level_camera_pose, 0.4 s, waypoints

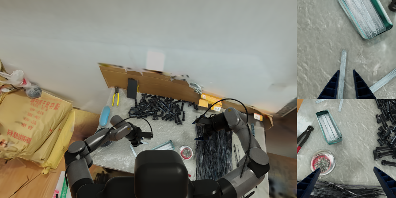R 311 1141 417, -59 81 0, 0 0 100, 98. L -25 1253 384, 43 90 -3, -8 0 -100, 23. Camera 1313, 1 87 49, 100 -2 0
R578785354441581500500500600098 L494813346543590497492500400023

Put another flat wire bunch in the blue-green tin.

L485813350541591491480500402023
